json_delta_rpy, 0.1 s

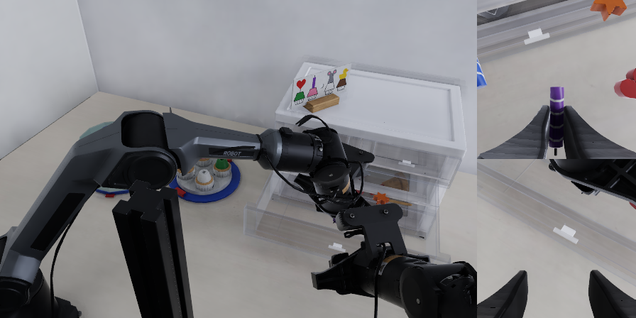R 218 -155 148, 59 38 -71, 54 -84 -1, 46. L 367 -117 100, 42 -15 -89, -31 -95 2, 9. Camera -199 -140 657, 72 30 -62, 38 -93 0

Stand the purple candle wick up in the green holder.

{"right": {"grip": 0.47}, "left": {"position": {"x": -0.2, "y": 0.2, "z": 3.1}, "grip": 0.04}}
